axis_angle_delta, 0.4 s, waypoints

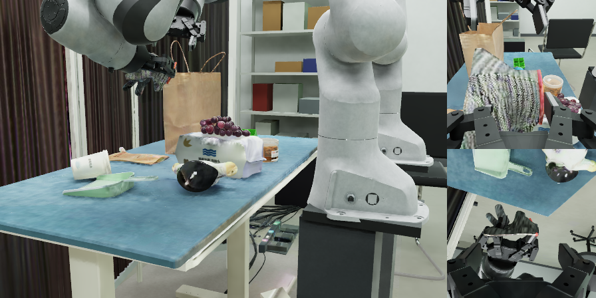R 450 173 335, -20 74 -64, -92 -37 -13, 85. L 432 254 270, 5 -95 -30, -100 -5 0, 48. Camera -151 1079 279, 44 -88 -19, -89 -45 0

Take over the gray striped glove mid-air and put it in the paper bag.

right position: -1.3 5.7 -4.2; rotation: 0.17 0.98 -0.08 1.8
left rotation: 0.31 0.49 -0.81 0.1; gripper: 0.9
